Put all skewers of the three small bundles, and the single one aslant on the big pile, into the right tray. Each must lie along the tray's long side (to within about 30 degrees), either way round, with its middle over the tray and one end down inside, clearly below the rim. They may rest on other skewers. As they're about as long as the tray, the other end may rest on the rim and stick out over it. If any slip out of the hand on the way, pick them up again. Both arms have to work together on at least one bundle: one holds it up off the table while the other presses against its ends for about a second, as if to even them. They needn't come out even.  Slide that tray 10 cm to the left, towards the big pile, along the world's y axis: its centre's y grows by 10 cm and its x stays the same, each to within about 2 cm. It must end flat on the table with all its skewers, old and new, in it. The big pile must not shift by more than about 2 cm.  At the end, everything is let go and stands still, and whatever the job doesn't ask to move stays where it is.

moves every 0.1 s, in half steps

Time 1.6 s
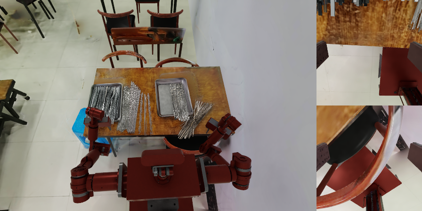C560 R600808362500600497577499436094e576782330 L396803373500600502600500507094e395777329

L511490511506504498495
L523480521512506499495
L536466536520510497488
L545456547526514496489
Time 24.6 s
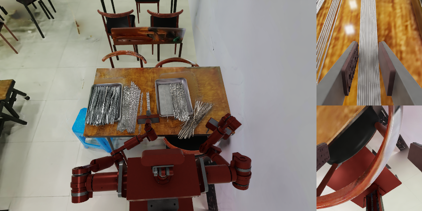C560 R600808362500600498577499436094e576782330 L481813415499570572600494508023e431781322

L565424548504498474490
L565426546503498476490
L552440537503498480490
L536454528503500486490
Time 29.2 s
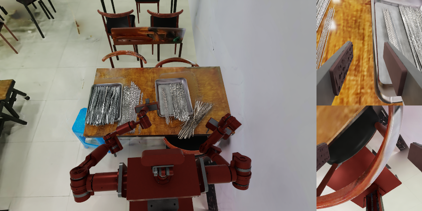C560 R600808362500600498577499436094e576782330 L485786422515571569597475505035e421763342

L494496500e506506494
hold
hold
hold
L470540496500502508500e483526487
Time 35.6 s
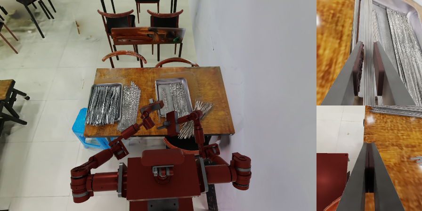C560 R498799374427568501496495600000e575787324 L496793428526564572589456507011e428771334

R501500516
R499500514
R499498514
R501500514
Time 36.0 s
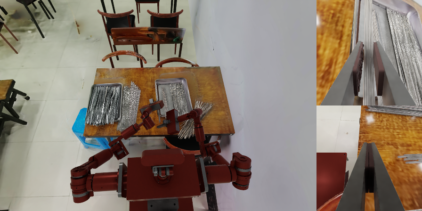C560 R497799376427568500496495600000e577786327 L496793428526564572589456507011e428771334

R499500512e517494517
R499500510e519494517
R501500510
R500498508
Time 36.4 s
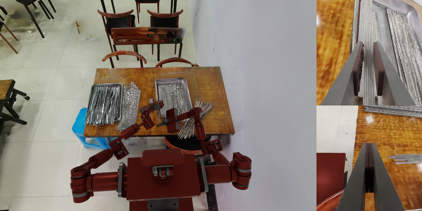C560 R497799379427568501496495600000e579785330 L496793428526564572589456507011e428771334

R500500508
R500500508
R500500506
R500500504e513496511
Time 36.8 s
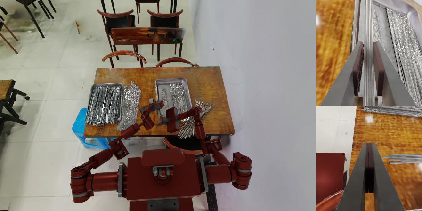C560 R497799380427568501496495600000e579784331 L496793428526564572589456507011e428771334

R500500504e515496511
R500500506
R500498506
R500500506
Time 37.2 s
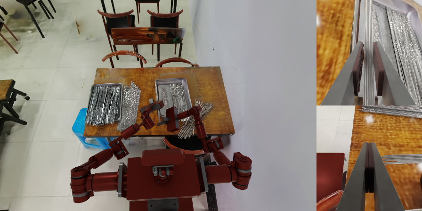C560 R497799381427568500496495600000e581783332 L496793428526564572590456507011e428771334

R500500504
R500500504
R500500506
R500498506
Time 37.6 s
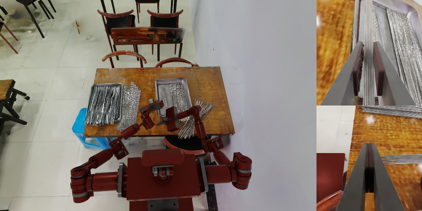C560 R497799381427568500495495600000e581783333 L496793429526564572590456507011e428771334

R500498504e511496511
R500500506e511496511
R500500506
hold
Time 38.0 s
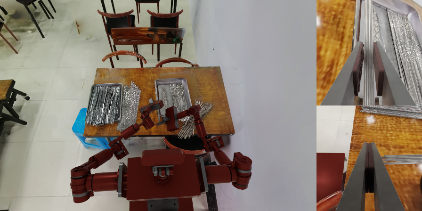C560 R496799381427568499494495600000e582782334 L495793429525564573590456507011e428771334

hold
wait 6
R502500496 L508510502498500500490
R502500492 L514520505496500498490
R500500492 L512516505
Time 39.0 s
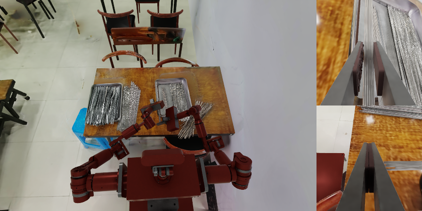C560 R497798381427568500495495600000e582783334 L497796429526565571589456508011e429770334

R501502490 L512516507e493486514
R503502488 L514520507498498498490e493484516
R503500490 L509516509496500498490
R501500490 L514518507
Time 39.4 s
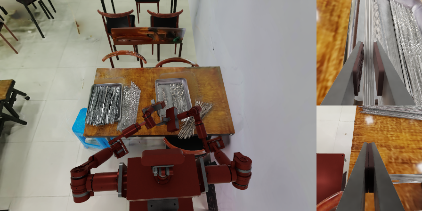C560 R497798380426568501496494600000e583784333 L500800430527567570589455509011e429769336

R501500488 L516520507498500498490
R503502490 L514518507
R503502490e512502501 L514518507496500498490
R503502488e512502501 L514520507e505486508
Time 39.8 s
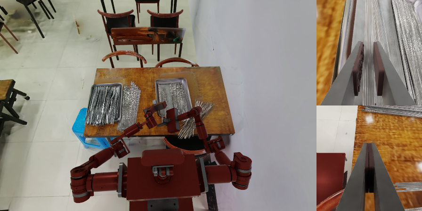C560 R498798379427568501496494600000e584784332 L503805432528568568588453510011e431767336

R503500490 L514516507498500498490
R505500490 L514518507498500498490
R505500490 L514520507496500498490
R503500490 L514516505
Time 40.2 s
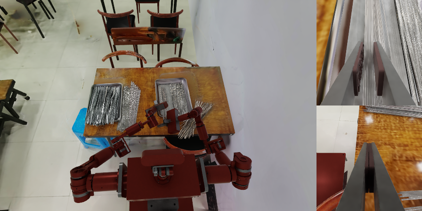C560 R498798377427568501496494600000e585785331 L506809433529569567587453511011e433765337

R503502488 L508512504
R505502486 L504512502
R507502486 L502506502500500500514
R507502486 L500502502500500500512
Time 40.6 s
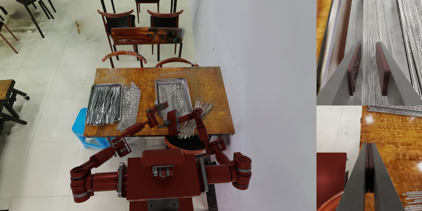C560 R499798375427568501496494600000e585786330 L506811433529569567587452511020e434765337

R509502487 L500500500500500500505
R509500487
R511490485498500500519 L494482502
R515480483498500500519 L490466501500500502500
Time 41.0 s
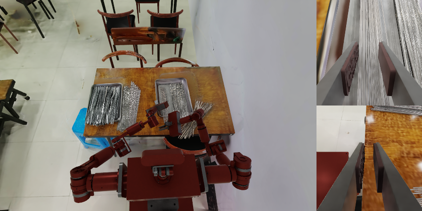C560 R501798372427568501496494600010e586787329 L507809433529569566587452511023e434764337

R521470477500498500528 L472460502503500516508
R528464474500498500519 L454460503504502530508
R526468476500500500525 L456464505504502530509
R521474479500500500519 L462470504503502524506
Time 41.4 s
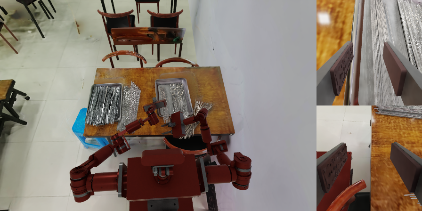C560 R506790367427568501496495600054e588787329 L498801434517572568595469509035e433759340

R511486487500500500506 L478484503501502512500
R502498496 L494494502
R500502498
hold
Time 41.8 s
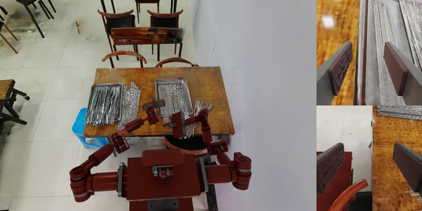C560 R507789366427568501496494600057e588787329 L496799434515572568596472509036e433758341

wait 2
L500510502
L502522500
L502526500
L502526500
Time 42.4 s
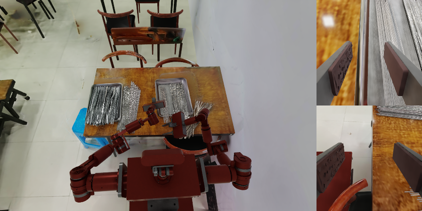C560 R507789366427568501496494600057e588787329 L496803434515572568596472509036e433760341

L502526500
L502526500
L502526500
L500526500
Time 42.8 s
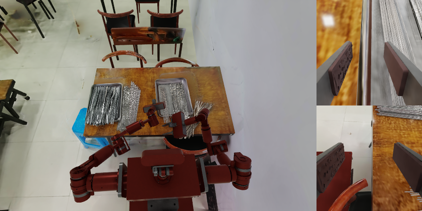C560 R507789366427568501496494600057e588787329 L496809434515572568596472509036e433761339

L500526500
L500526500e509512489
L500514500500500500464e509508491
L500504498500500500464
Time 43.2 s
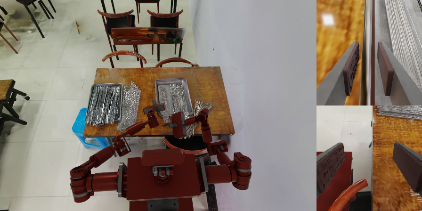C560 R507789366427568501496494600057e588787329 L496813434514572568596473509014e434763338

L500500500500500500480
L500500500500498500493
L500500500500498500493
L500500500500498498493
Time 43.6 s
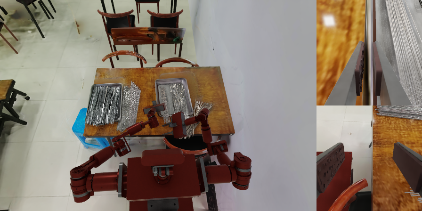C560 R507789366427568501496494600057e588787329 L496813434514572568596474508008e434763338

L490500495
L480500493
L477500491
L473500490
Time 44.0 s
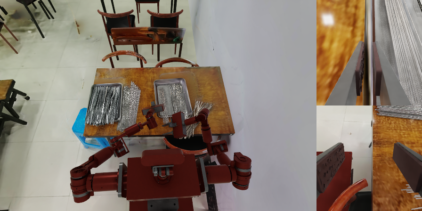C560 R507789366427568501496494600057e588787329 L494813432515572568595472509008e430766337

L472500492
L472500492
L473500490e483522487
L473502490e485524485
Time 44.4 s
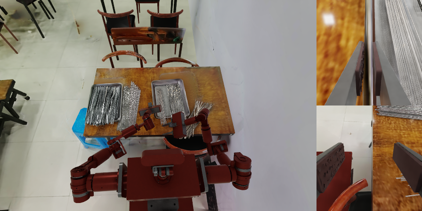C560 R507789366427568501496494600057e588787329 L489813430515572568595471509008e425770335

L475502490
L473500490
L473500490
L473502490
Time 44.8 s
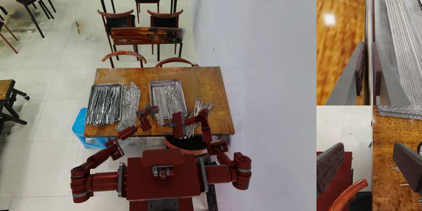C560 R507789366427568501496494600057e588787329 L483813428515572568595471509008e421774334

L474500492
L473502490
L473502490
L473500490e487518485
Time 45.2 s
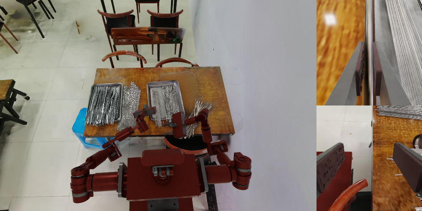C560 R507789366427568501496494600057e588787329 L479813426515572568595471509008e417776332

L476500493e493516484
L480502493
L484500495
L488500497
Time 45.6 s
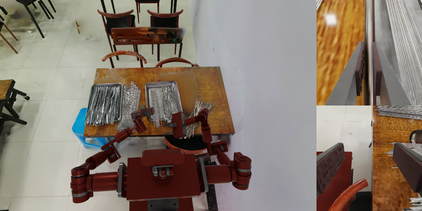C560 R507789366427568501496494600057e588787329 L475813424515572568595471509008e414779330

L488500497
L488500497
L492500500500500502525
L496500500500500500525
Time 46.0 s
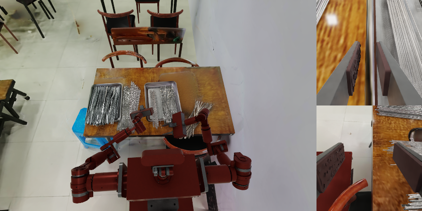C560 R507789366427568501496494600057e588787329 L473813424515572568596472509025e413779330

L498500500500500500515
hold
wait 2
L500480500
L500460500
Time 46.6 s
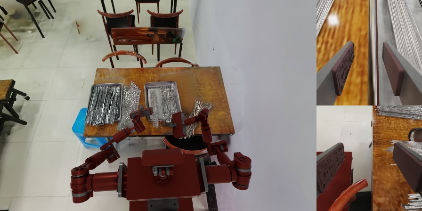C560 R507789366427568501496494600057e588787329 L472811424514572568596473509032e413778330

L487436485
L472424468
L470440470
L478458475e494504498
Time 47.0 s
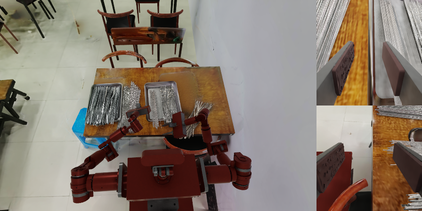C560 R507789366427568501496494600057e588787329 L468797418514572568596472509032e411777332

L487480485e500506494
L496498496
hold
hold
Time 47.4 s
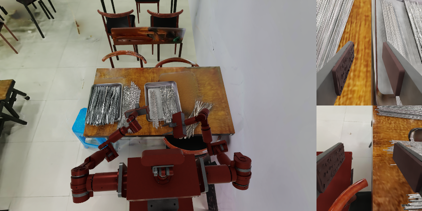C560 R507789366427568501496494600057e588787329 L466796417514572568596473509032e410777332

hold
hold
hold
hold
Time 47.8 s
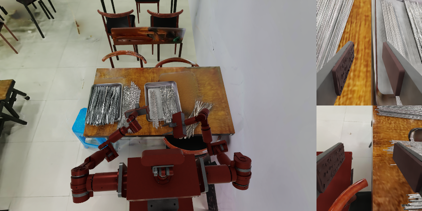C560 R507789366427568501496494600057e588787329 L466796417514572568596473509032e410777332

hold
hold
hold
hold
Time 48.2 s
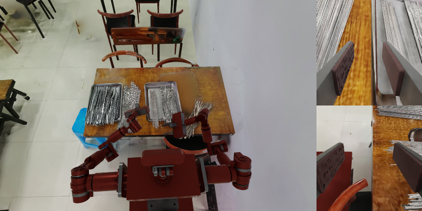C560 R507789366427568501496494600057e588787329 L466796417514572568596473509032e410777332

hold
hold
hold
hold
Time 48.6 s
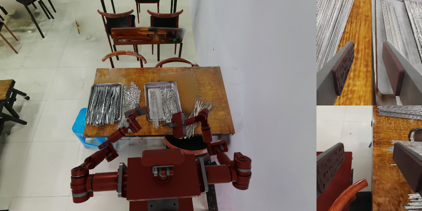C560 R507789366427568501496494600057e588787329 L466796417514572568596473509032e410777332

done
